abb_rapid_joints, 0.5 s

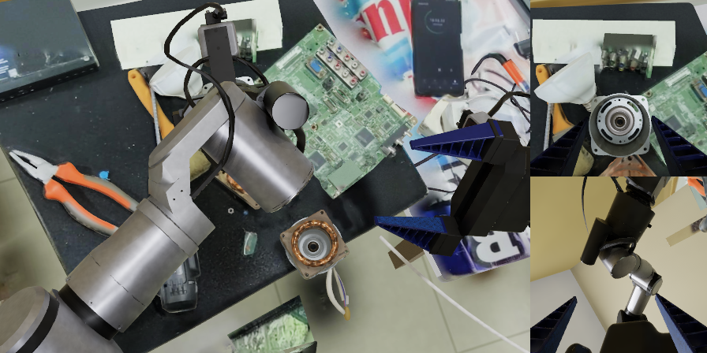R joints -25 -31 16 -56 -144 91 -79, 343 -84 248, 12 96 24, -55 27 -79, 103. L joints -48 15 -39 -71 13 75 34, 504 85 38, 48 7 -87, 14 -99 0, 81. Camera 185 59 1022, 22 -1 -98, -6 -100 0
T_ROB_R: MoveAbsJ [-25.3,-31.1,16.0,-56.5,-144.1,90.8,-79.2], vmax, fine, tool0;
T_ROB_R: g_MoveTo 102.5;
T_ROB_L: MoveAbsJ [-48.2,15.4,-39.1,-70.6,13.0,75.0,33.6], vmax, fine, tool0;
T_ROB_L: g_MoveTo 80.9;

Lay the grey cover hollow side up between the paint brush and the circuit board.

T_ROB_R: g_MoveTo 103.4;
T_ROB_L: MoveAbsJ [-49.4,16.5,-42.6,-68.7,15.0,72.6,31.2], vmax, fine, tool0;
T_ROB_L: g_MoveTo 40.3;
